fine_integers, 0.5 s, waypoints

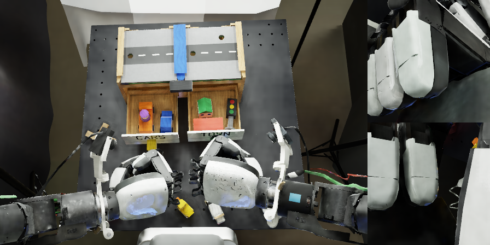R 345 -47 101, 35 17 -92, 7 -99 -15, 8, tips 40 88 65, 41 55 70, 22 74 4, 36 74 -10, 49 73 -28. L 336 89 79, 61 -8 -79, -4 -100 6, 7, tips 25 -87 80, 24 -51 82, 23 -73 23, 39 -70 12, 57 -68 2. Camera 129 -10 839, 35 4 -94, 0 -100 -5
34478,-4746,10096,-29305,-577,-5312,778,3958,8842,6483,4051,5536,6960,2218,7419,404,3625,7351,-1048,4872,7290,-2789,33597,8877,7921,29001,-279,9963,735,2523,-8704,8032,2389,-5125,8184,2329,-7269,2287,3948,-7013,1247,5681,-6754,207

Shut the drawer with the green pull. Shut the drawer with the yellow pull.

34132,-3994,6968,-29309,-756,-5161,446,3957,8881,6497,4055,5498,6977,2217,7419,403,3623,7351,-1051,4872,7290,-2789,33561,8690,6868,28970,-292,9840,418,2521,-8751,8049,2388,-5083,8202,2328,-7269,2286,3947,-7013,1247,5681,-6754,207
